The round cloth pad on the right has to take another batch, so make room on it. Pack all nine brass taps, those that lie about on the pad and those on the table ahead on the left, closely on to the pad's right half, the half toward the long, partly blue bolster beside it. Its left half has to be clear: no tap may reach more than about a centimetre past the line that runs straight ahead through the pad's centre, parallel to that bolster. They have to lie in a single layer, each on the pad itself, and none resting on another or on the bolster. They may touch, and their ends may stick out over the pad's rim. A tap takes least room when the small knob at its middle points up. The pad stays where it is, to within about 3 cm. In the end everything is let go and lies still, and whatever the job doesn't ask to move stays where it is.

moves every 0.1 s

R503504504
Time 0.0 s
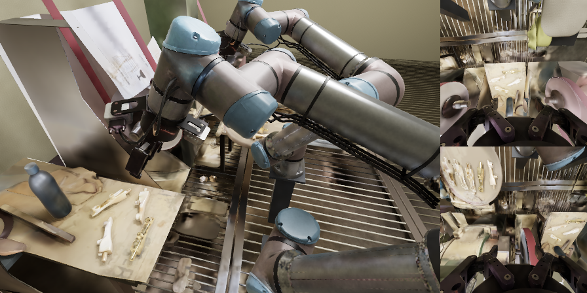C538 R486593490454588510479500402087 L451592351454588510474497403088

R505507509500500498500
R514518522499500495500
R521527534498500493500
R531541550497501489500
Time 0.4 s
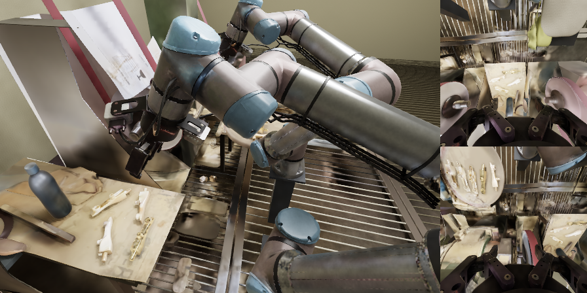C538 R488597494456590510479500402087 L451592351454588510474497403088

R538550562497501487500
R544558571496501485500
R548562576496501484500
R550564579496501484500
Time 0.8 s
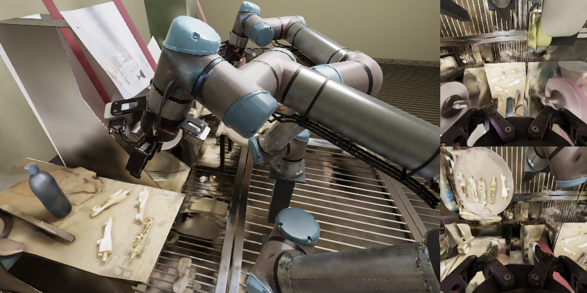C538 R498609510467594507478500402087 L451592351454588510474497403088

R551565580496501484500
R551565580496501483500
R551565580496500483500
R551565580496500483500
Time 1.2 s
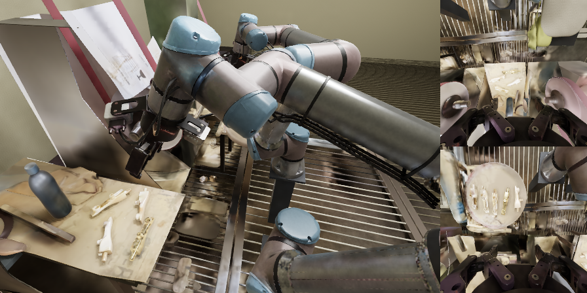C538 R508623527479598505477500403087 L451592351454588510474497403088

R551565580496500483500
R547561575496501485500
R544556569496501486500
R535543555497501489500
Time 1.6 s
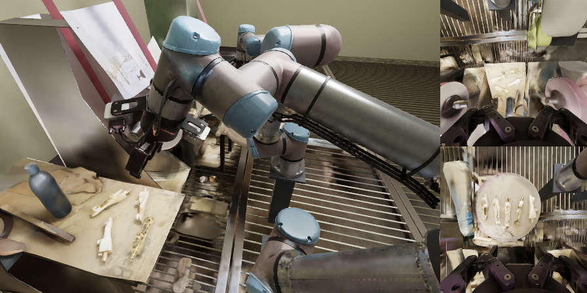C538 R521640548494600501477500403087 L451592351454588510474497403088

R527533542498500491500
R517521528499500494500
R510512517500500497500
R506506510
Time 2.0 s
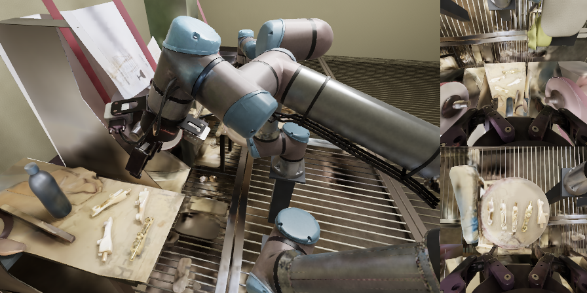C538 R526646555499600500477500403087 L451592351454588510474497403088

R503503505
R502501503
R501501502
hold
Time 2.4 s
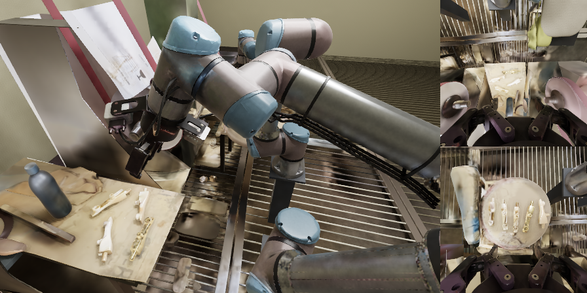C538 R526646556500600500477500403087 L451592351454588510474497403088

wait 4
R504505498
R508510497
R520525493499501500488
R531538490500502500488
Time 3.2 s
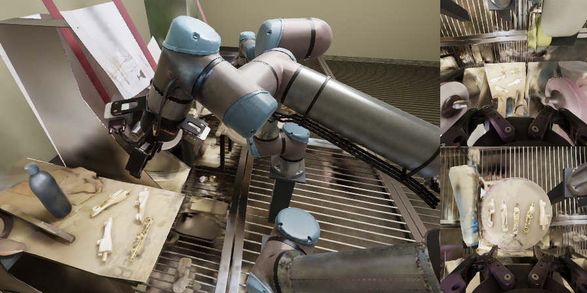C538 R528649556500600500476500403087 L451592351454588510474497403088

R545555485500503500475
R556568482500503500475
R559572481500503500476
R559571481500503500477
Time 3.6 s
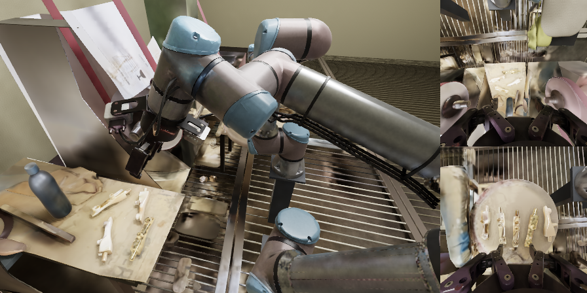C538 R539662553500600500474500403065 L451592351454588510474497403088

R548558483500503500485
R537546486500502500487
R524530491500501500495
R514517494
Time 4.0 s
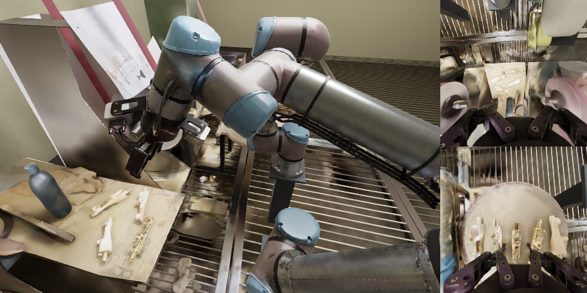C538 R550676549500600500472500404050 L451592351454588510474497403088

R507509497
R503504499
R502502499
hold
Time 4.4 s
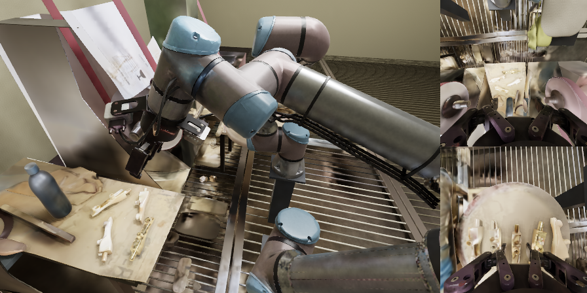C538 R552678549500600500472500404050 L451592351454588510474497403088

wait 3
R499502500
R499506500
R499514499500501500500
R499523499
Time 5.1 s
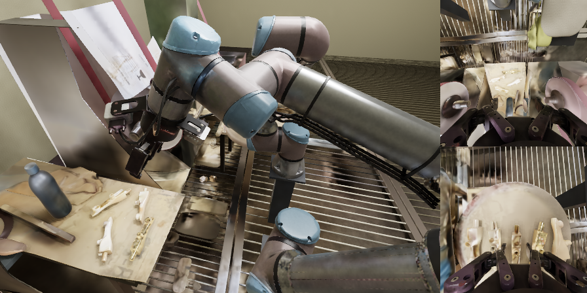C538 R552679549500600500472500404050 L451592351454588510474497403088

R499526499
R499527499
R499523499
R499519499
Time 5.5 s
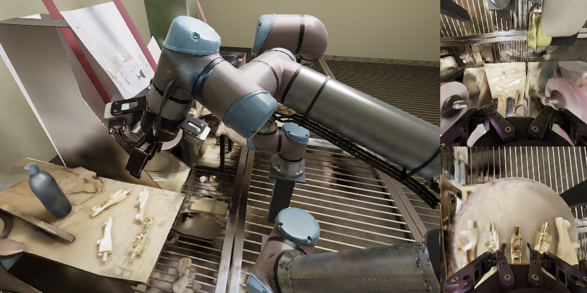C538 R552685548500600500471500404050 L451592351454588510474497403088

R499512499
R499508500
R499504500500501500460
R499502500500501500460
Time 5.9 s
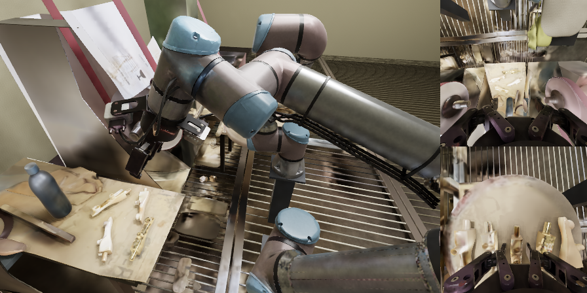C538 R552688548500600500471500404050 L451592351454588510474497403088

R499501500500500500460
hold
R499500500500500500465
R500500500500500500472
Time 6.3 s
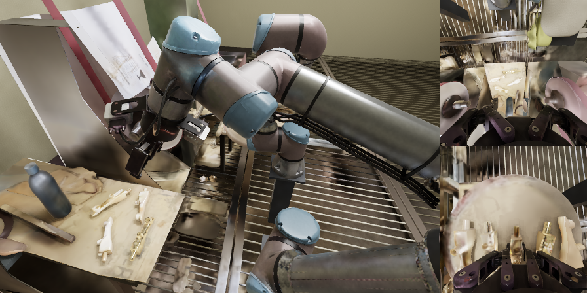C538 R552688548500600500471500404028 L451592351454588510474497403088

R500500500500500500472
R500500500500500500472
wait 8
R500495500
R500489500
R499473500
R499457502
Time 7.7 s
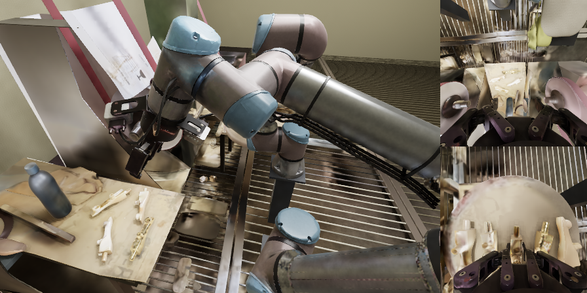C538 R551685548500600499471499404028 L451592351454588510474497403088

R481451510500498500490
R464449518500497500490
R443461528500496500490
R427473535501496500490
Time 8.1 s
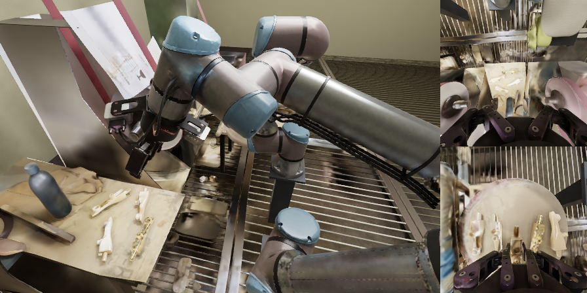C538 R544675551500600499473499404028 L451592351454588510474497403088

R424485536501496500490
R425493535501496500490
R439497528500497500490
R453499522
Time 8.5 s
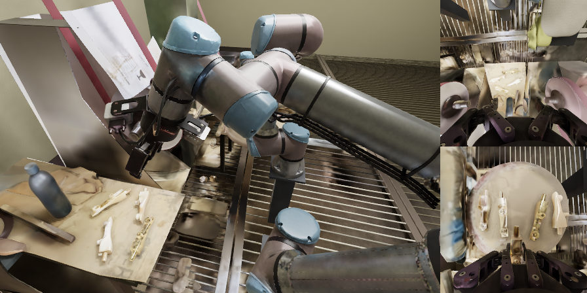C538 R527672559500600500476500403028 L451592351454588510474497403088

R469499514
R482499509
R490499505
R495499503
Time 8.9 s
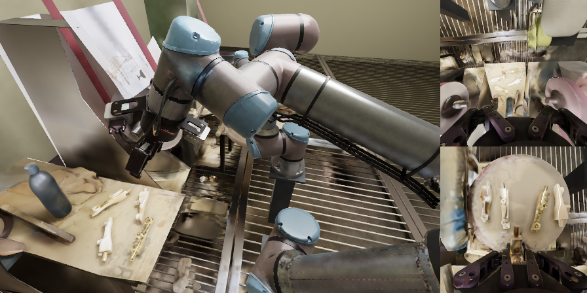C538 R522672562500600499477499403028 L451592351454588510474497403088

R497499502
R499499502
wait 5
R500503500
R500506500
R500515500
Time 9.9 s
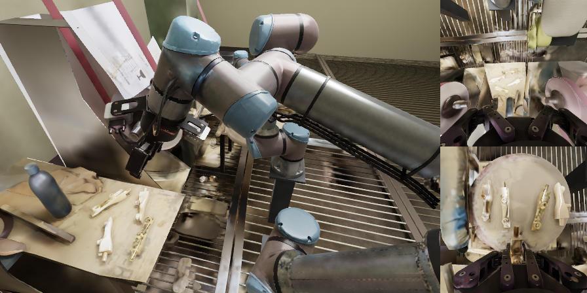C538 R521672562500600500477500403028 L451592351454588510474497403088

R500523499
R500532498
R500538498
R500536498
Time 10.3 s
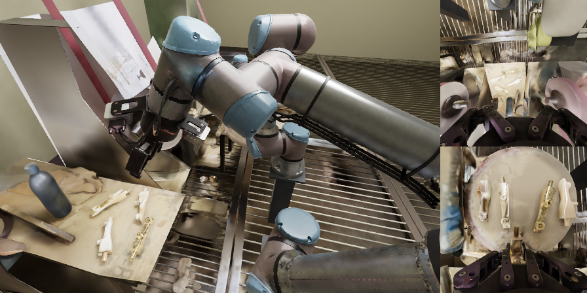C538 R521679562500600500477500403028 L451592351454588510474497403088

R500533498
R500526498
R500521499
R500514499
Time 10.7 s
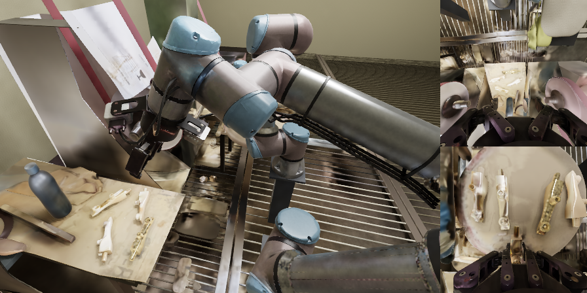C538 R521685562500600500477500403028 L451592351454588510474497403088

R500509499
R500506499500500500514
R500503498500500500509
R500502498500500500509
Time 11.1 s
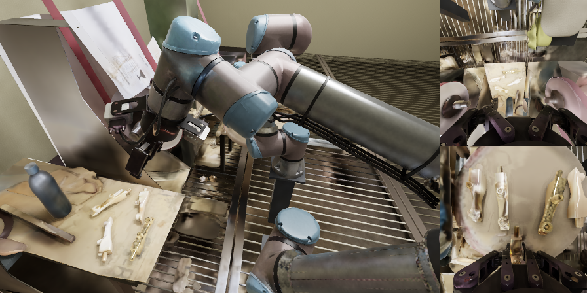C538 R521687562500600500477500403029 L451592351454588510474497403088

R500501499500500500509
R500500499500500500505
hold
hold
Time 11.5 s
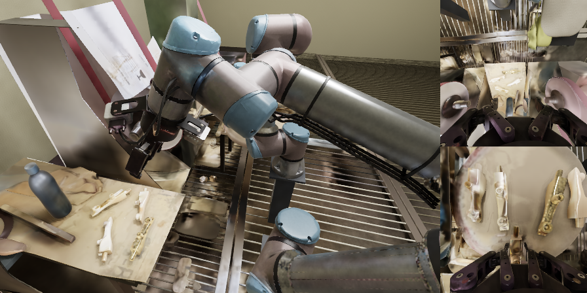C538 R521687562500600500477500403036 L451592351454588510474497403088

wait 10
R500494501
R500489500
R501473499
R501459498
R508459476500499500507
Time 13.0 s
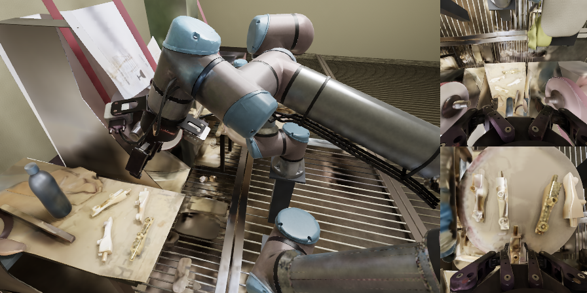C538 R521682562500600500477500403036 L451592351454588510474497403088

R514464454500499500507
R521475431500499500514
R526487414500499500514
R529494405500499500514
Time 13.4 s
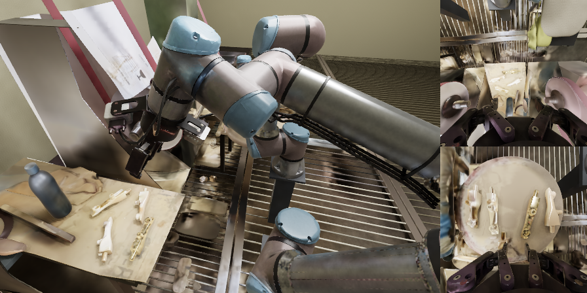C538 R525674548500600500478500403046 L451592351454588510474497403088

R530499401500499500513
R528505408500499500512
R525511416499500500510
R520514435499500500507
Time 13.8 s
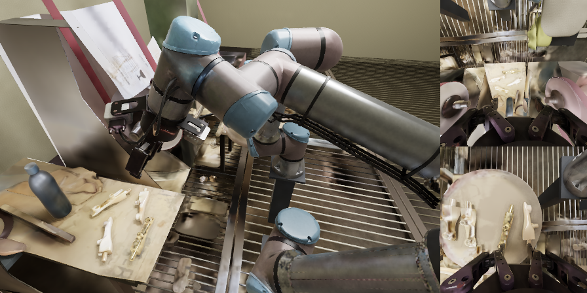C538 R532674526500600500478500402058 L451592351454588510474497403088

R515515451499500500506
R509512469
R505509481
R503506490
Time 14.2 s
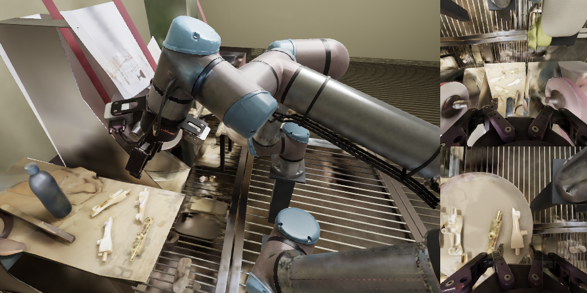C538 R535677518500600500478500402062 L451592351454588510474497403088

R502504494
R501502497
R501502498
hold
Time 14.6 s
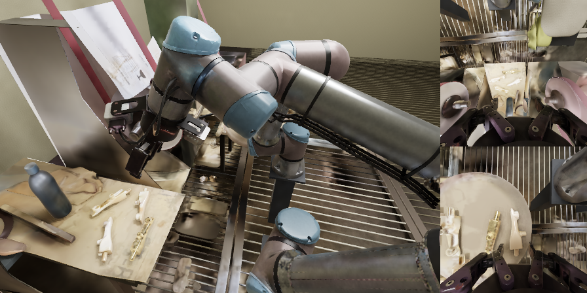C538 R535677516500600500479500402062 L451592351454588510474497403088

hold
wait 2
R500503500
R500507499
R500518499
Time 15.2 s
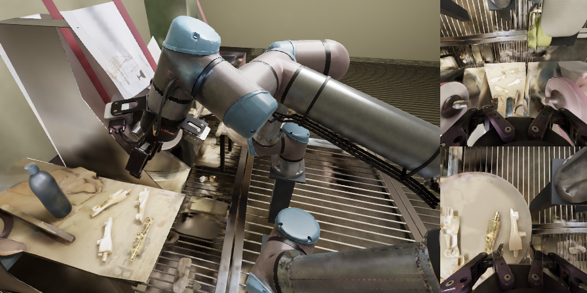C538 R535678516500600500478500402062 L451592351454588510474497403088

R499529498
R499533498
R499535499
R499529499
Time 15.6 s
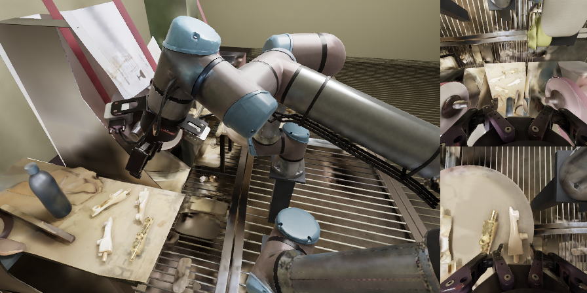C538 R535686516500600500478500402062 L451592351454588510474497403088

R499523499
R500515499
R500509499
R500505500500500500460
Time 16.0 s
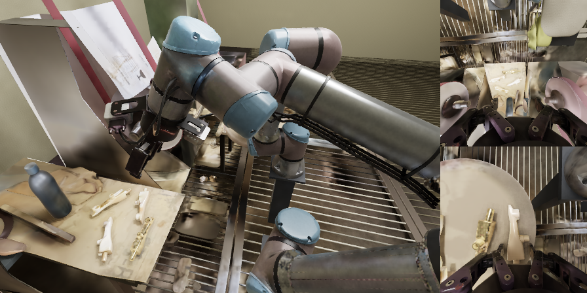C538 R535690516500600500478500402062 L451592351454588510474497403088

R500503500500500500460
R500501500500500500460
hold
R500500500500500500460
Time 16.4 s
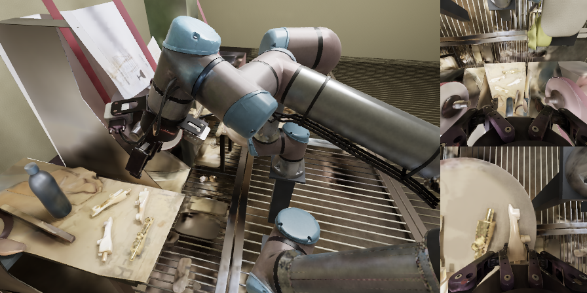C538 R535690516500600500478500402040 L451592351454588510474497403088

R500500500500500500460
R500500500500500500460
R500500500500500500460
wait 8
R500494500
R500488500
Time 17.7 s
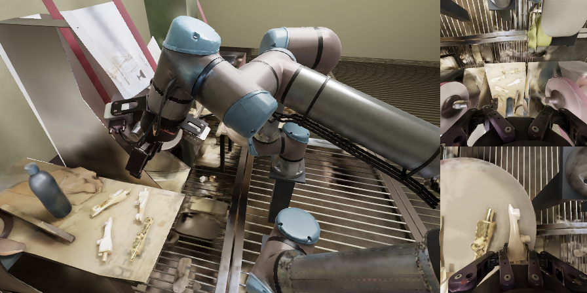C538 R535690515500600500478499402040 L451592351454588510474497403088

R501471501
R502455503
R519450515
R536449526
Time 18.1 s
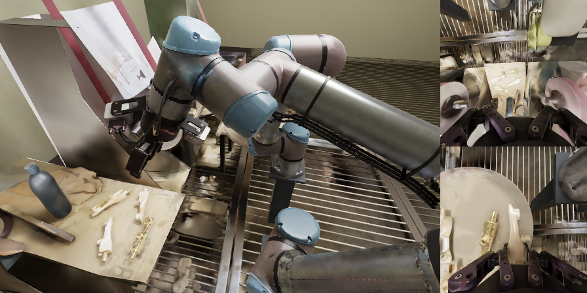C538 R537682516500600499478499402040 L451592351454588510474497403088

R556462539
R571474549
R582486555
R588493558
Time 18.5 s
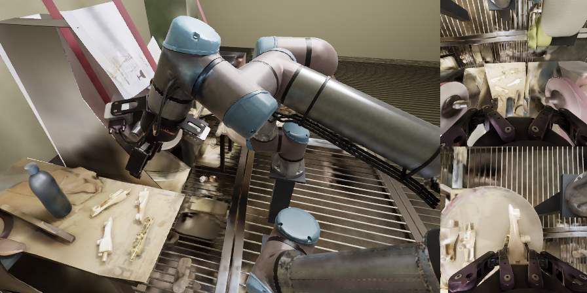C538 R551675527499600499478499402040 L451592351454588510474497403088

R591497560
R592499560
R585500556
R578500551
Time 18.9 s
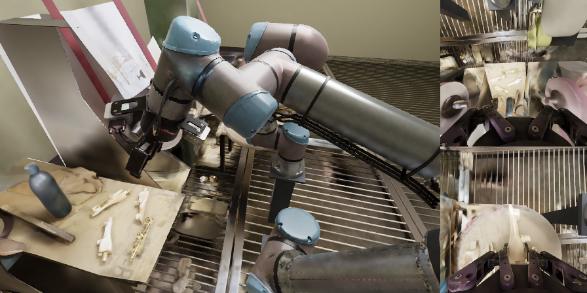C538 R572675541499600499478499402040 L451592351454588510474497403088

R562500540
R547500531
R531500520
R519500513
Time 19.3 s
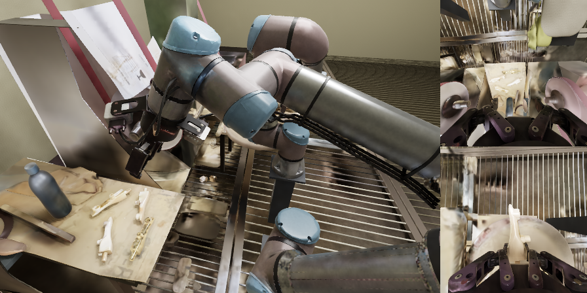C538 R584675549499600499478499402040 L451592351454588510474497403088

R511499508
R506499505
R504499503
R502499502
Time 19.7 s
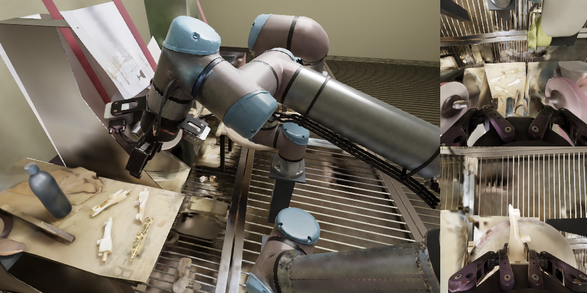C538 R586675550499600500478499402040 L451592351454588510474497403088

R502499502
hold
hold
hold
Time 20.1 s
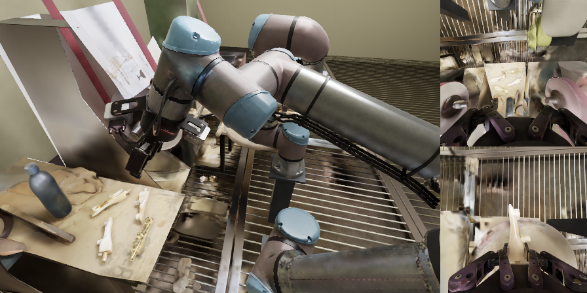C538 R586675551500600500478500402040 L451592351454588510474497403088

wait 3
R499503499
R499506499
R499515499
R499523499
R499532499
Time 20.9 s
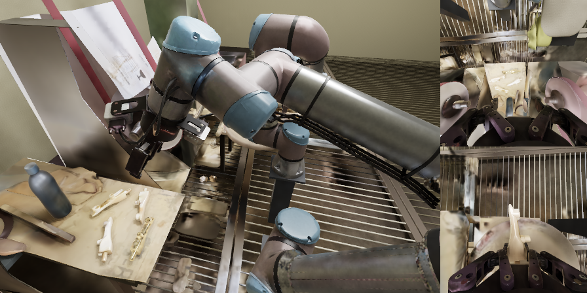C538 R587678551500600500478500402040 L451592351454588510474497403088

R499538499
R499536499
R499533498
R499526498
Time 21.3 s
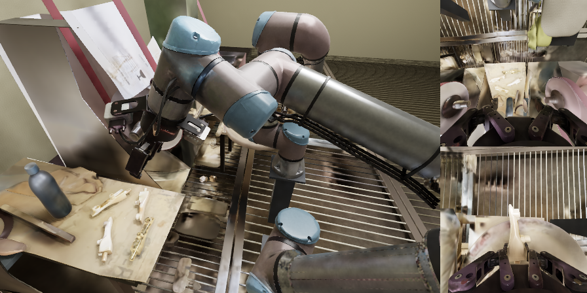C538 R587686551500600500478500402040 L451592351454588510474497403088

R499520498
R499514499
R499509499
R499505499500501500514
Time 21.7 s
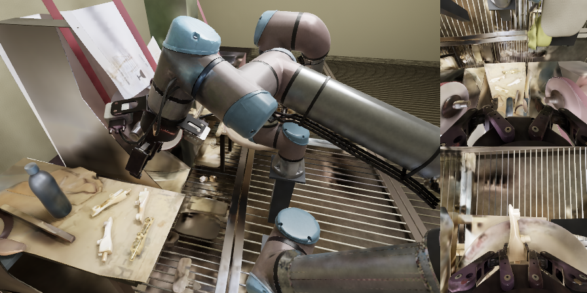C538 R587689551500600500478500402040 L451592351454588510474497403088

R499503499500501500509
R499502499500500500509
R499501499500500500509
R499501499500500500506
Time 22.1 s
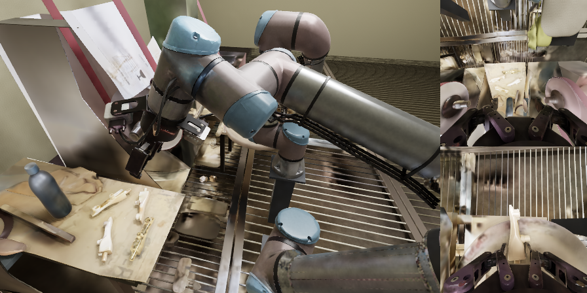C538 R587690551500600500478500402049 L451592351454588510474497403088

hold
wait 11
R500493500
R500486500
R495469503
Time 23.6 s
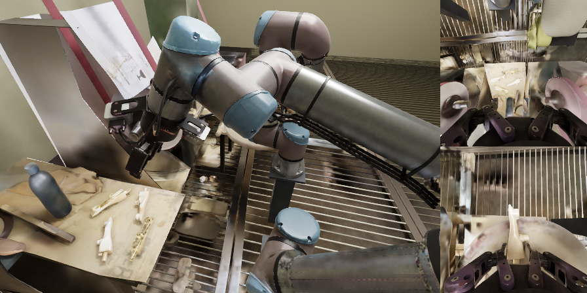C538 R586689550500600500478500402049 L451592351454588510474497403088

R490454505
R465457517500498500500
R442465528
R427479534500497500500
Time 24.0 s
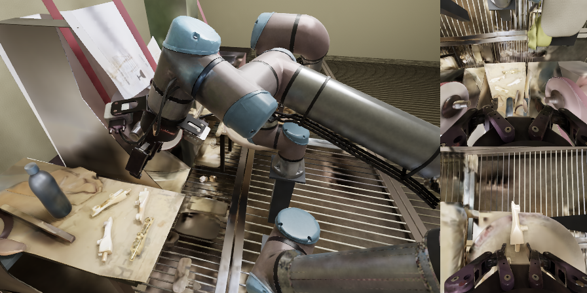C538 R582680553500600500478500402049 L451592351454588510474497403088

R420490537
R431497531
R444500524500498500500
R463501516
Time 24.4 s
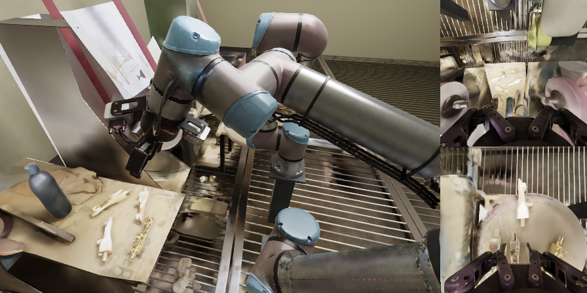C538 R563677561500600500480500402049 L451592351454588510474497403088

R478501509
R488501505
R494501502
R497501501
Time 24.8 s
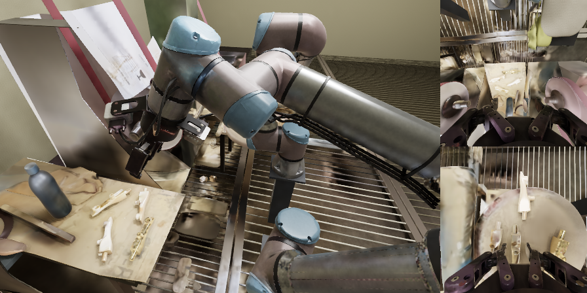C538 R559678563500600500481500402049 L451592351454588510474497403088

hold
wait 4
R501503500
R501506500
R500515500500499500500
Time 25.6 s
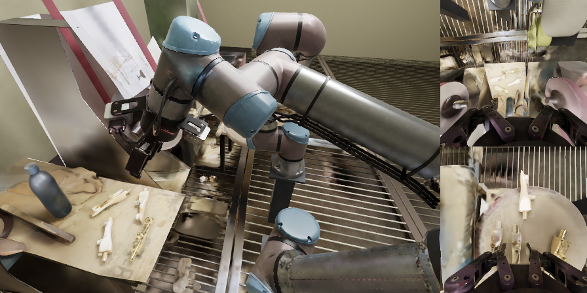C538 R558678563500600501481500402049 L451592351454588510474497403088

R500523499499498500500
R500527499
R499528498
R500523498
